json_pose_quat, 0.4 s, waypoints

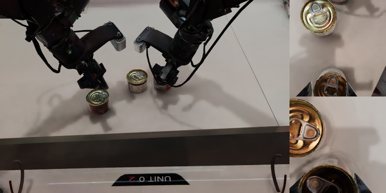R 306 -45 32, 18 36 -92, 89 -45 0, 52. L 246 100 82, 18 -38 -91, -90 -44 0, 37. Camera -177 -9 479, 68 2 -73, -1 -100 -3
{"right": {"position": [0.306, -0.045, 0.032], "rotation": [0.108, -0.835, -0.512, -0.172], "gripper": 0.052}, "left": {"position": [0.246, 0.100, 0.082], "rotation": [0.114, 0.830, -0.516, 0.180], "gripper": 0.037}}

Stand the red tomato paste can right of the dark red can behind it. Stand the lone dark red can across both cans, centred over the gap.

{"right": {"position": [0.306, -0.046, 0.032], "rotation": [0.107, -0.835, -0.512, -0.172], "gripper": 0.036}, "left": {"position": [0.231, 0.133, 0.074], "rotation": [0.115, 0.831, -0.515, 0.177], "gripper": 0.076}}
